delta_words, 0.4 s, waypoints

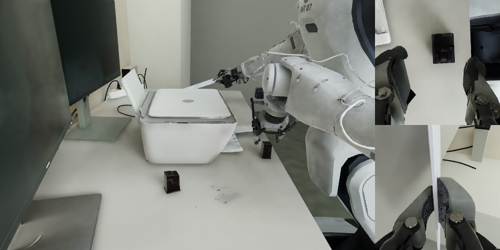R 156 289 1475, -89 37 26, -36 -93 11, 3. L 248 319 725, 6 83 55, 99 1 -13, 52. Camera 393, 0 36 93, 100 -1 0

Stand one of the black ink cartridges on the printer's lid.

R right 5 down 45 tipnear 1 tipright 5 close 3 L right 8 down 42 away 16 ccw 4 tipright 1 open 1
